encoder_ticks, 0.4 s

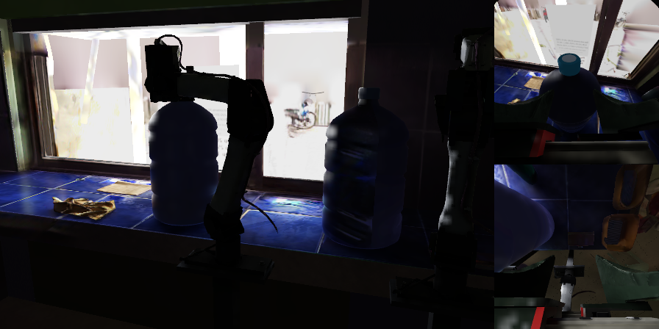R joints -11 85 111 -87 -5 -10, 275 -294 327, 49 -1 -87, 0 -100 1, 87. L joints 69 70 75 -7 59 0, 253 506 420, 98 18 -1, 18 -98 3, 86. Camera -852 -73 475, 93 30 -22, 31 -95 0
1928,3015,3313,1057,1997,1937,87,2833,2839,2897,1974,2715,2046,86

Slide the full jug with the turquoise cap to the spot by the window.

1928,3015,3313,1057,1997,1937,87,2825,2867,2930,1970,2690,2045,87
